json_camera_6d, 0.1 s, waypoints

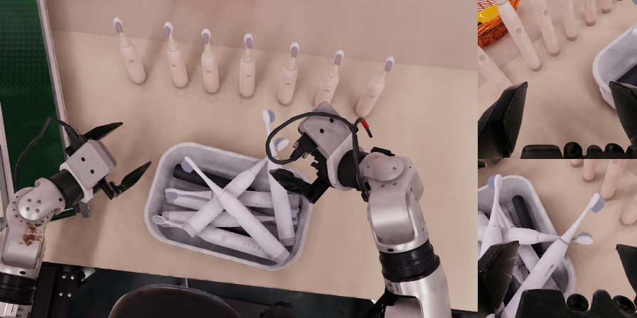R 80 -10 864, -62 -21 76, 66 -67 35, 82. L -161 -18 906, 68 -51 53, 60 80 1, 66. Camera 972, 0 -28 -96
{"right": {"position": [0.080, -0.010, 0.864], "rotation": [-0.437, -0.710, -0.552, 0.655, -0.672, 0.346], "gripper": 0.082}, "left": {"position": [-0.161, -0.018, 0.906], "rotation": [0.431, -0.312, -0.847, 0.597, 0.802, 0.008], "gripper": 0.066}}

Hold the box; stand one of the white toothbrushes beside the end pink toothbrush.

{"right": {"position": [0.079, -0.002, 0.862], "rotation": [-0.458, -0.739, -0.495, 0.645, -0.659, 0.387], "gripper": 0.075}, "left": {"position": [-0.160, -0.007, 0.896], "rotation": [0.428, -0.300, -0.853, 0.596, 0.803, 0.016], "gripper": 0.046}}
